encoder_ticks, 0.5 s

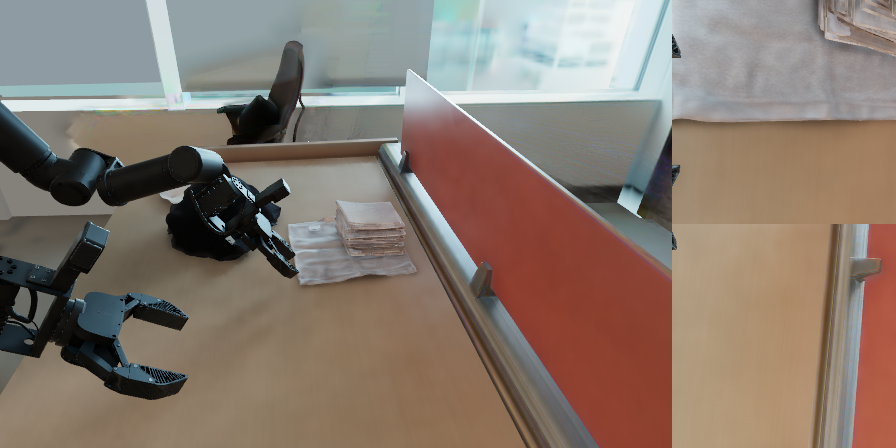R joints 0 -18 -9 -143 -48 81 -24, 482 -225 228, 81 12 -57, 15 -99 1, 108. L joints -32 8 -10 -81 39 68 32, 620 203 62, 59 3 -81, 7 -100 1, 69. Camera 617 -669 687, 11 86 -51, 99 -12 0
2045,1845,1945,424,1499,2975,1772,108,1681,2142,1936,1131,2495,2825,2412,69

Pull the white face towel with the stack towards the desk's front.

2045,1845,1945,424,1499,2975,1772,108,1623,2148,1901,1232,2541,2800,2436,69
